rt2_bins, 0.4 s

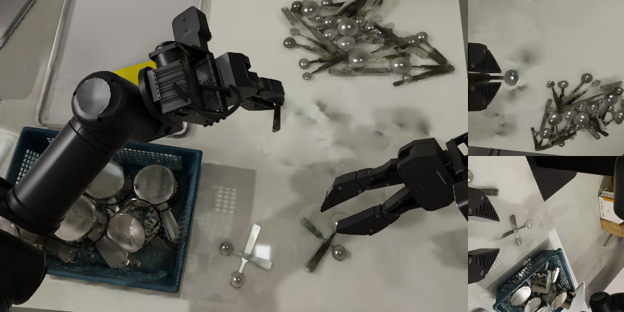R 289 -108 155, -31 69 -65, 63 66 40, 37. L 493 -3 122, 26 -54 -80, 20 -78 59, 13. Camera 154 39 782, 33 3 -95, 8 -100 0

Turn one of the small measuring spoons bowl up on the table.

0 104 127 94 84 124 134 165 135 128 100 179 103 108 255
